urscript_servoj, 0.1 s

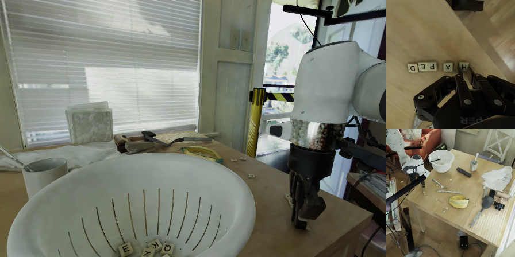R joints 15 12 -4 -161 5 173 7, 356 64 16, 0 0 -100, 0 100 0, 17. Camera 498 451 291, 23 -95 -23, -97 -24 2
servoj([0.2688, 0.2086, -0.0741, -2.8160, 0.0886, 3.0245, 0.1149])
rq_move(206)

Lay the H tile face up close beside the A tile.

servoj([0.2737, 0.2059, -0.0808, -2.8106, 0.0837, 3.0126, 0.1179])
rq_move(246)
